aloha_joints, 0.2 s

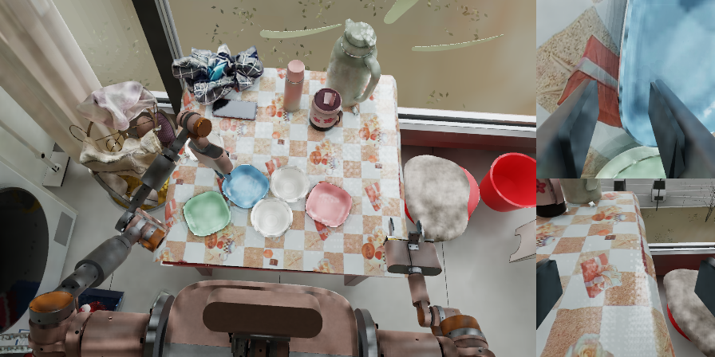R joints 61 -74 -80 -122 19 23 0, 372 -409 126, 94 0 -34, -1 -100 -2, 78. L joints -128 -95 119 -67 -37 102 -3, 526 163 38, -20 -33 -92, -49 -78 39, 29. Camera 6 -1 1299, 38 1 -92, 6 -100 1
[-2.228, -1.656, 2.084, -1.168, -0.653, 1.779, -0.048, 0.37, 1.059, -1.299, -1.394, -2.124, 0.333, 0.406, 0.004, 1.00]

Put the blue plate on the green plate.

[-2.221, -1.646, 2.111, -1.169, -0.669, 1.755, -0.056, 0.36, 1.059, -1.299, -1.394, -2.124, 0.333, 0.406, 0.004, 1.00]
